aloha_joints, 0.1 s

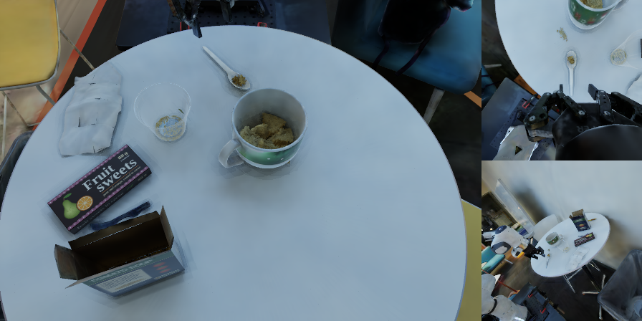R joints -39 -36 34 -160 41 133 107, 391 -15 88, 21 15 -97, 59 -81 0, 62. Camera 903 33 541, -46 1 -89, 0 100 0
[-0.678, -0.624, 0.597, -2.784, 0.720, 2.318, 1.862, 0.71]

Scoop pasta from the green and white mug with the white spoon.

[-0.685, -0.620, 0.598, -2.781, 0.718, 2.317, 1.859, 0.70]
